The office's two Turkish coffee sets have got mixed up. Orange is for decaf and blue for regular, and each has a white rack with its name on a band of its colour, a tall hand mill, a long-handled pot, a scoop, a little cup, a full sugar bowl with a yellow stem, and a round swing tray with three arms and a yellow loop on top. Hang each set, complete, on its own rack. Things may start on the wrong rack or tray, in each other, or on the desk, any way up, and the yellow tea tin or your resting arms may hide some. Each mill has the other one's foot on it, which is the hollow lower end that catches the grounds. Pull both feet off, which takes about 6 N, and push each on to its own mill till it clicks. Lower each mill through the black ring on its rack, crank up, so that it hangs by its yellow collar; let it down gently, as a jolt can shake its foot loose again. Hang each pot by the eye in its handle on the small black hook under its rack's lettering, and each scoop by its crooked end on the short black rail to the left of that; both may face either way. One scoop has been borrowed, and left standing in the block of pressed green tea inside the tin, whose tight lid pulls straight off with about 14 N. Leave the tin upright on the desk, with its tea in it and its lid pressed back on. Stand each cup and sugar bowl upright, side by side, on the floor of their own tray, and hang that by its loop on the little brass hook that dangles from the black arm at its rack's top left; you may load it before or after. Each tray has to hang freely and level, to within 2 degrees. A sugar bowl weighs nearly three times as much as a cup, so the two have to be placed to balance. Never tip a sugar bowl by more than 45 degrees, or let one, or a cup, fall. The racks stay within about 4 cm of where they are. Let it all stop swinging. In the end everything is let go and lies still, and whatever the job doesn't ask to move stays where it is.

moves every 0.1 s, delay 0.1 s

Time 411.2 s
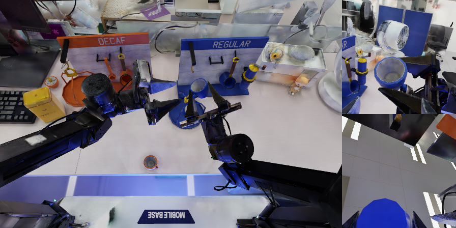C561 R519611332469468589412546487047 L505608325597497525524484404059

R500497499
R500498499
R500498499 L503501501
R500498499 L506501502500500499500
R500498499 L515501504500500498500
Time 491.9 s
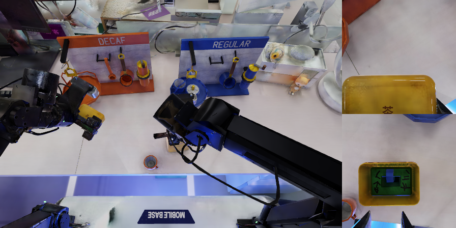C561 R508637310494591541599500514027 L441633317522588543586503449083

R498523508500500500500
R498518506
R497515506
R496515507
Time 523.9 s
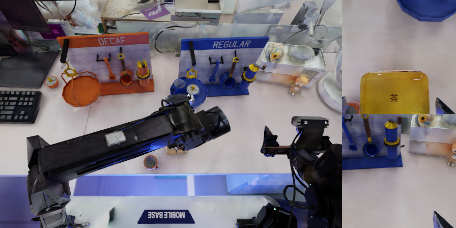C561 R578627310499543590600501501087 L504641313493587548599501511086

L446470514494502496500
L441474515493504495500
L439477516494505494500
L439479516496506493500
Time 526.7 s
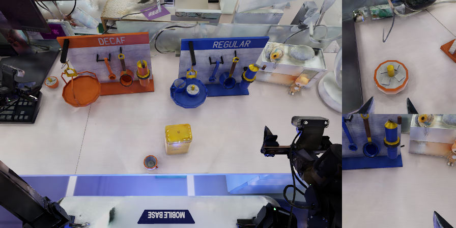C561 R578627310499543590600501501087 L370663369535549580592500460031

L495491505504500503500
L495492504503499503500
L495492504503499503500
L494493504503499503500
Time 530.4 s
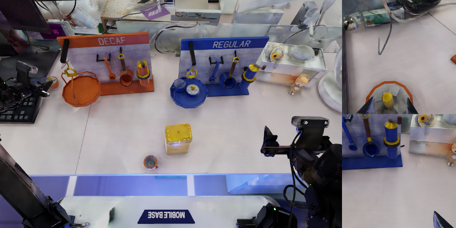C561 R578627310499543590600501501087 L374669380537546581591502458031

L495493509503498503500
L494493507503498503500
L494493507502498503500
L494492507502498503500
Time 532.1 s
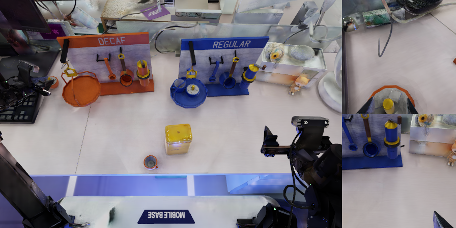C561 R578627310499543590600501501087 L375670382536546581591502458031

L495493505502498502500
L495493505502498503500
L495492505502498503500
L494492506503498503500
L494492505503498503500
L494492506503498503500
L494492505503498503500
L495492505502498502500
L495492505502498502500
L494493505502498502500
L494493506503498503500
L495493507503498503500
L494493507503498503500
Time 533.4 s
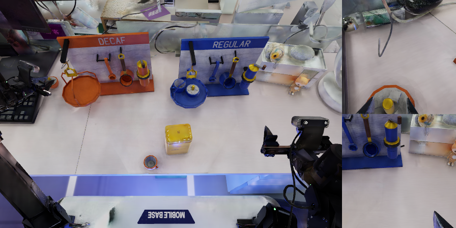C561 R578627310499543590600501501087 L375670382536546581591502458031

L494494506502498502500
L494493506502498503500
L494492506502498503469
L494493506502498503469
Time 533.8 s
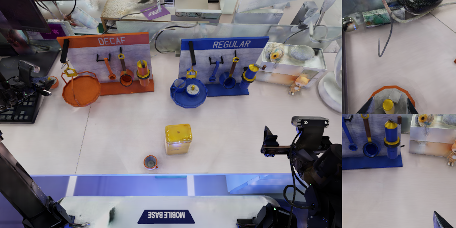C561 R578627310499543590600501501087 L375670382536546581591502458024

L495493506503498503483
L495493506503498502491
L495492506503499503491
L495493505503499503491
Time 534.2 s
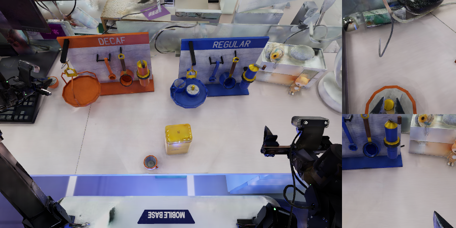C561 R578627310499543590600501501087 L375670382536546581591502458010

L495493505503499503491
L495493505503498502491
L495493505503498502491
L495492506503499503491
L495493505502499503491
L495493505502499502491
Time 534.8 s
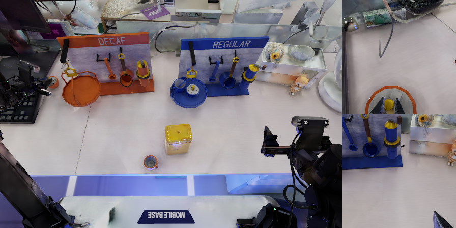C561 R578627310499543590600501501087 L375670382536546581591502458010

L495493505502498502491
L495493505503498502491
L495493505503498503491
L495492505503499503491
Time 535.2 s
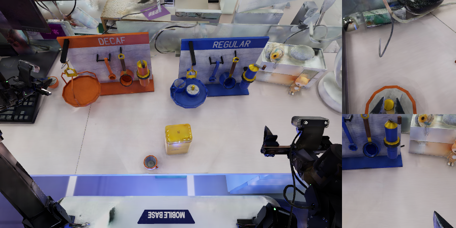C561 R578627310499543590600501501087 L375670382536546581591502458010

L495493505503499503491
L495493505502498502491
L495493505502498502491
L495493505502498502491
L495493505503499503491
L495493505503499503491
L495493505502499503491
L495493505502498502491
L495493505502498502491
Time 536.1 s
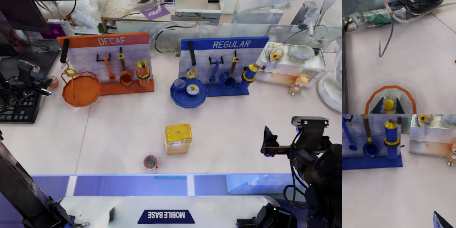C561 R578627310499543590600501501087 L375670382536546581591502458010

L495493505503498502491
L495493505503498503491
L495493505503499503491
L495493505502499503491
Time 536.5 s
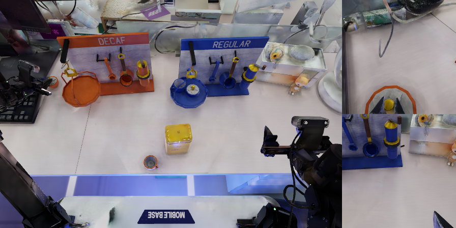C561 R578627310499543590600501501087 L375670382536546581591502458010

L495493505502498503491
L495493505502498502491
L495491505503498503491
L495489505503499503491
L495482506503499503491
L495474506504499503491
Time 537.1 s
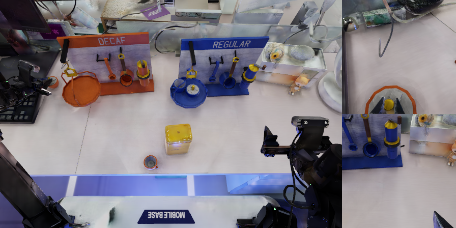C561 R578627310499543590600501501087 L375670382536547581591502458010

L497464503504499503491
L499454502506500504491
L504451495506502505491
L509453489506503505491
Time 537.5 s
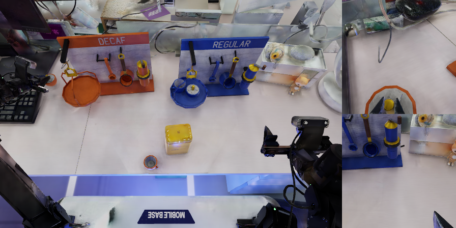C561 R578627310499543590600501501087 L376661380536547580591502458010

L515458481504505503491
L518460477504506503491
L519464474504507502491
L521467473504507502491
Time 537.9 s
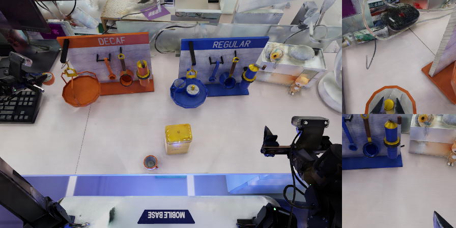C561 R578627310499543590600501501087 L382652372540548578588502453010

L522472471504507502491
L523476470504507502491
L524482470504507501491
L524487470504507501491
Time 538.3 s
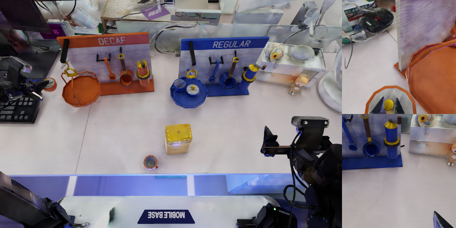C561 R578627310499543590600501501087 L391646359547549574584502446010

L522491473505507501491
L519492477505506501491
L512492486505505501491
L507490493505503501491
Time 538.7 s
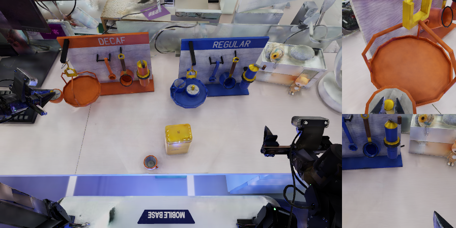C561 R578627310499543590600501501087 L400646347553549570580500439010

L502489499506502501491
L500489502505501501491
L499488504505501501491
L499489504505501501491
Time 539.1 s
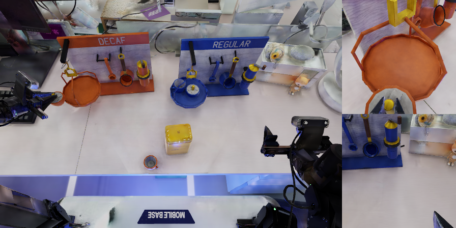C561 R578627310499543590600501501087 L401646346554548569579500439010

L499489504505501501491
L499489504505501501491
L499489504505501501491
L499489504505501501491
L498490503504500501491
L498492503503500501491
L499495502
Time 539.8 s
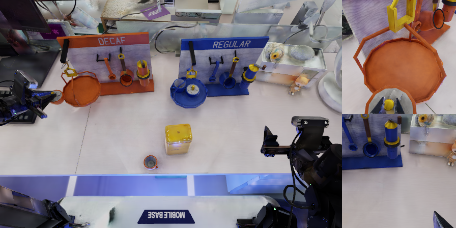C561 R578627310499543590600501501087 L401645347554546570579502438010

L499497501
L499498501
L499497501
L500498501
L500498501
L500498501
L500498501
L500498501
L500498501
hold
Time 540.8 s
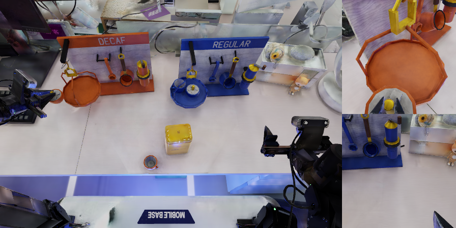C561 R578627310499543590600501501087 L401644347554546571579504438010

hold
L502499502
L503500503
L507502507499500499491
L511505510
L513506514
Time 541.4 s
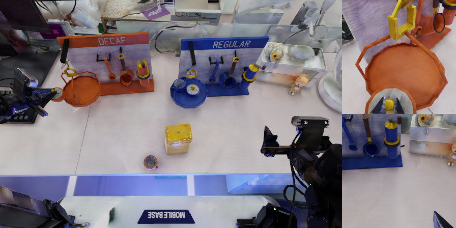C561 R578627310499543590600501501087 L403643349555545571578504438010

L512508516497498500491
L511508518497497500491
L510507520498497500491
L504506514
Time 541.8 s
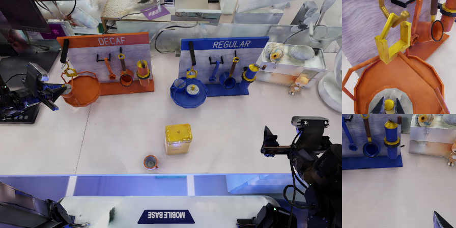C561 R578627310499543590600501501087 L410644355556544570577502437010

L503505513
L503504513499498502491
L504504514
L503506511
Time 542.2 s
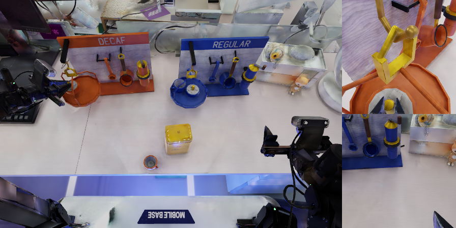C561 R578627310499543590600501501087 L413645359557545569577502436010

L501507509499497501491
L498506507499497501491
L497508505499497501491
L496511503499497502491
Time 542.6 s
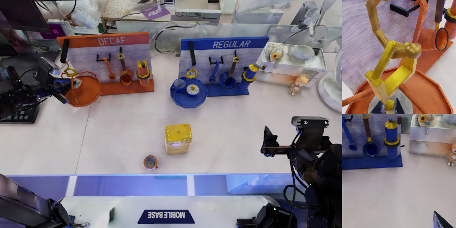C561 R578627310499543590600501501087 L414646361556544570577501437010

L496512502499498502491
L497512502
L497510502
L497508502
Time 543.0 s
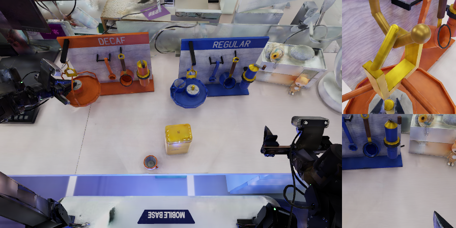C561 R578627310499543590600501501087 L414648361556545570578501437010

L497507502
L497506501
L497506501
L497505501
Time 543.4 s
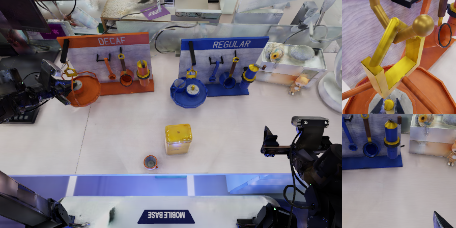C561 R578627310499543590600501501087 L414649361556545570578501437010

L497505502
L497505502
L497505501
L497505502
L497505502
L497505502
L497505501
L497505501
L498504501
L498503501
L498503501
L498504501
L498504501
L498503501
L498504501
L498504501
L498504501
L498504501
L498503501
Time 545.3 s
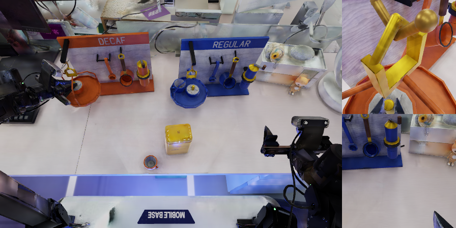C561 R578627310499543590600501501087 L414649361555545570578502437010

L498502500
L499502500
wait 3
L499502500
L499502500
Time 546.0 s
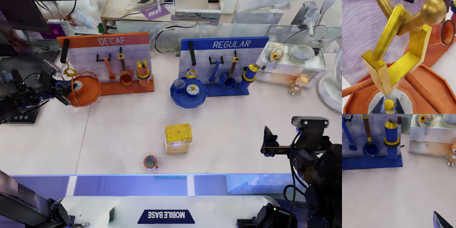C561 R578627310499543590600501501087 L414650361555546570578502438010

L498502500
L498502500
L498501500
L499501500
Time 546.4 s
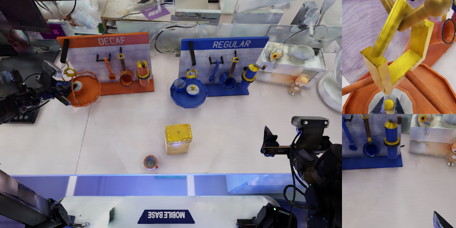C561 R578627310499543590600501501087 L413650361554546570578502438010

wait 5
L499501499500500500508
hold
hold
hold
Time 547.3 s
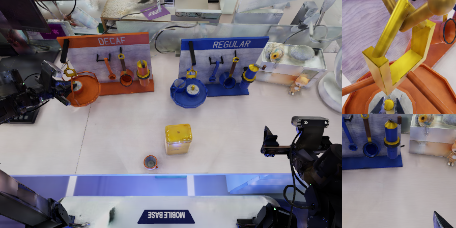C561 R578627310499543590600501501087 L413650362554546571579502438010

hold
L500501499499500500514
L500501499499500500511
L500501499499499500505
hold
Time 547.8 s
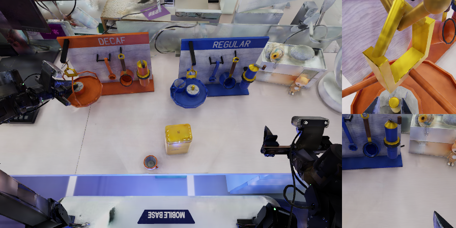C561 R578627310499543590600501501087 L413650361555545570578502438021

hold
hold
L499500501500499500507
L499500501500499500507
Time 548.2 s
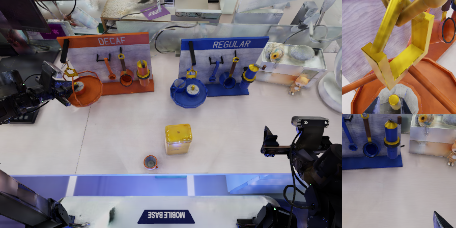C561 R578627310499543590600501501087 L413651361554546570578502438022

hold
hold
hold
hold
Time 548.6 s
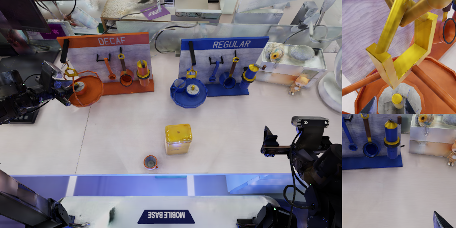C561 R578627310499543590600501501087 L413651361554545571579502438027

L500500499
L499499499
L495494494
L491490489
L486485481
L485481476
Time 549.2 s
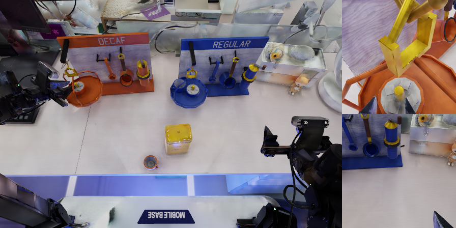C561 R578627310499543590600501501087 L409648358552546572580502440027

L487479473500503499500
L490477472500505500500
L508481468500511500507
L524484465499516500507
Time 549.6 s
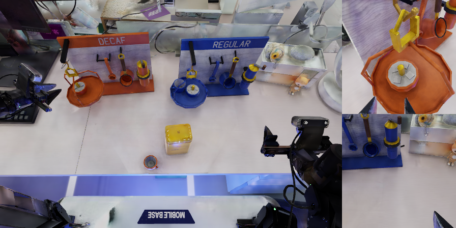C561 R578627310499543590600501501087 L404641349554547570579503438028

L545492461499522501510
L557498458499526502507
L563504457499528502507
L562508456498528501505
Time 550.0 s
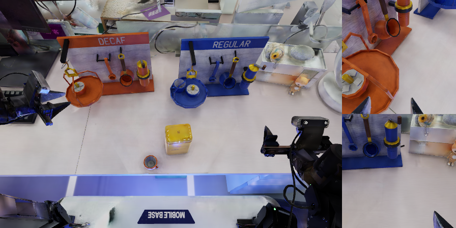C561 R578627310499543590600501501087 L424639334571550549555504417040

L561511457498527501506
L559513457498527502505
L557516458499526503506
L556518458498526503505
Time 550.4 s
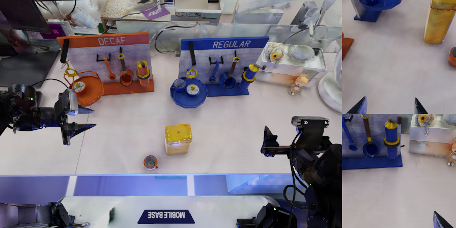C561 R578627310499543590600501501087 L444643320581553525527504404046

L555521460498525503507
L554523461499525503506
L546524467499521503508
L540525472499518503506
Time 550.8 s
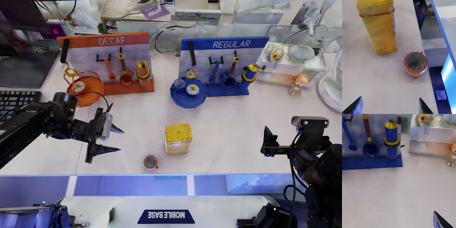C561 R578627310499543590600501501087 L466651304582556496492504400055

L526521482498511502506
L516515489498506501500
L506507495
L502503497
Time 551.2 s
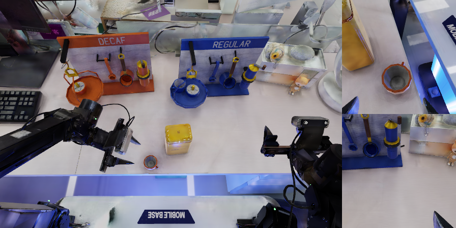C561 R578627310499543590600501501087 L475658297580558484478504402061

L500501498
L500501497
L500501497
L500501497
L500501497
L500501497
L500501497
L500501497
L500501498
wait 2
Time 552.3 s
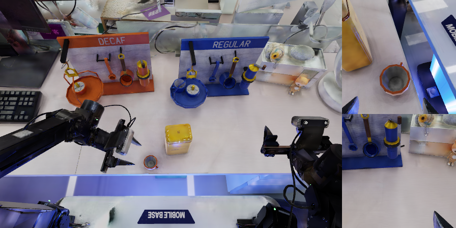C561 R578627310499543590600501501087 L475658297579558483478502403062

hold
hold
L502503499
L504506499
L508516499
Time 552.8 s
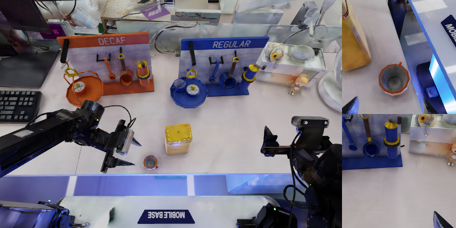C561 R578627310499543590600501501087 L476660297579558483478501402062

L512523499
L509517500
L510513502
L511514501
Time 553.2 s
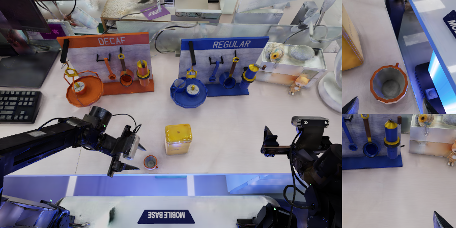C561 R578627310499543590600501501087 L479666296580558482478501403062

L511515500
L508511501
L507508502
L507507501
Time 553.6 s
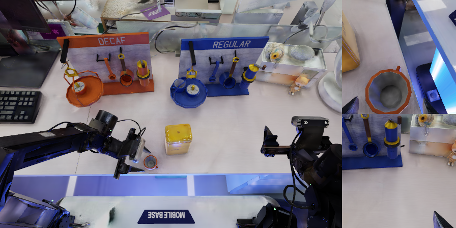C561 R578627310499543590600501501087 L483670295579558482478501403062

L507506501
L506505501
L505504501
L505504500501500500500
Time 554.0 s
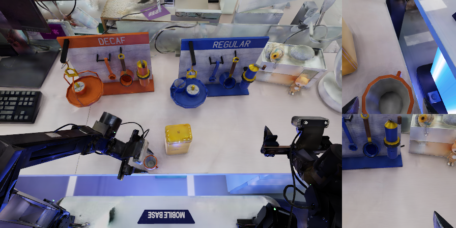C561 R578627310499543590600501501087 L485672294579558482478501403062

L505504501
L503503501
L502502502
L501501501501500500468
